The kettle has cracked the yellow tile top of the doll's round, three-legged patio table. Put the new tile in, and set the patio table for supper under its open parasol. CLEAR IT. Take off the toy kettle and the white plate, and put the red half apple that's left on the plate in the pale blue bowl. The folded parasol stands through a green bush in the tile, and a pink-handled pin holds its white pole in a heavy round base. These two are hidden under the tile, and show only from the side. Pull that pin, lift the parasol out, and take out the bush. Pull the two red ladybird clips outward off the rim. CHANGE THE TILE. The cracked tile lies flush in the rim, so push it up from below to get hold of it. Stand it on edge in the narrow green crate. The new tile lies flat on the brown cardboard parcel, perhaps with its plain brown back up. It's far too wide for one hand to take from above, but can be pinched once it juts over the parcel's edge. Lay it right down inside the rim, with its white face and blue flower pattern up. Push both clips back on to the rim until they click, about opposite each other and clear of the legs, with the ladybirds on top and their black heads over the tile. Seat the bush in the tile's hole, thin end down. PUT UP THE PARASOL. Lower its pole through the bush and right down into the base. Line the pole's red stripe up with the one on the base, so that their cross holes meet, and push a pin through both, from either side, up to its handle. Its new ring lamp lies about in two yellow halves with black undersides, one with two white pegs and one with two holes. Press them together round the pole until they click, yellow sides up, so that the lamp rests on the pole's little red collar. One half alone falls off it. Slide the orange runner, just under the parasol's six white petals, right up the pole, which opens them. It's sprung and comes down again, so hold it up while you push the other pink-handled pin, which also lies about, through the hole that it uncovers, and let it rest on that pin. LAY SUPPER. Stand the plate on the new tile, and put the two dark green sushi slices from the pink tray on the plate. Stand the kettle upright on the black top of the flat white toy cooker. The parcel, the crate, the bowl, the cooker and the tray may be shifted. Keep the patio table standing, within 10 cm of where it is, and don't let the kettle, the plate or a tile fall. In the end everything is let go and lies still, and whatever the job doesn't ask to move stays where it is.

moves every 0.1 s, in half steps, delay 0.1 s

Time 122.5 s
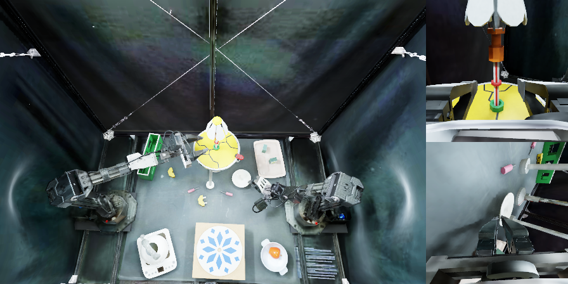C563 R552803343435565538443424533005 L498730365593506536464501593051

R518518495497500493497
R517518492497498493497
R517516492497498493497
R519518493497500493497
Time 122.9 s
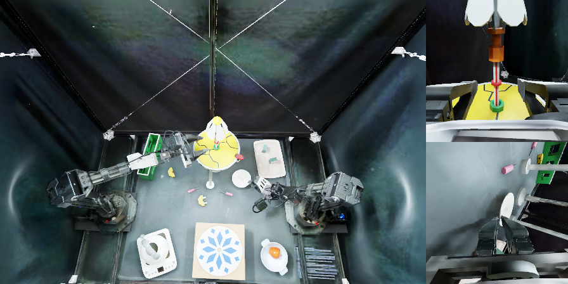C563 R552803343435566538443425532005 L498730365593506536464501593051

R519518496497502493497
R521518494497502493497
R519518496497502493497
R518518495497500493497 L502500501502500501490
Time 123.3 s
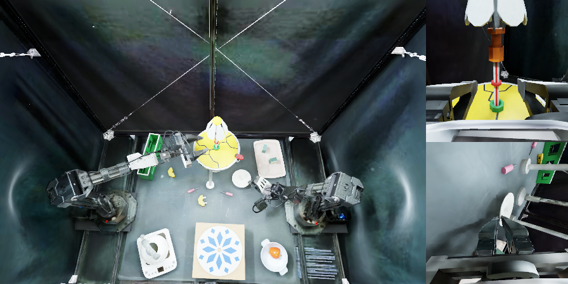C563 R552803343435566538443425533005 L498730365593506536464501593051

R518518495497500493497 L505502503501500503490
R518516495497500493497 L511504502499500502495
R518518495497502493497 L514504500
R518518495497502493497 L513502499
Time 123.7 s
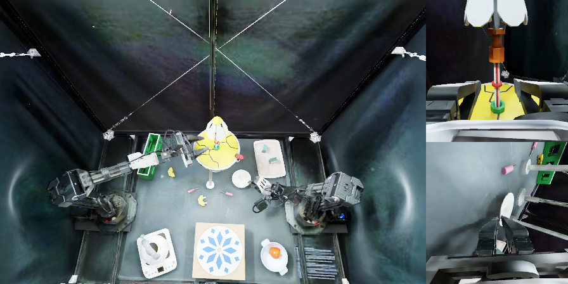C563 R552803343435566538443425532005 L499730366593506536464500593042

R518518495497500493497 L514502497
R516518494497498493497 L517502497
R516516494499498494497 L517504497
R519518496497502493497 L519502496
